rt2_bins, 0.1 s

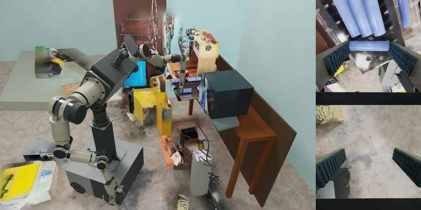R 403 -440 -237, 30 -2 -95, -2 -100 2, 76. L 503 560 59, 0 0 -100, 15 -99 0, 65. Base. Head 52 58. Camera 946 -1167 1127, -30 77 -57, 93 36 0

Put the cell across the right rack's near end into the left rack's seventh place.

0 128 128 128 128 128 128 0 128 128 133 128 128 128 70 128 128 128 128 128
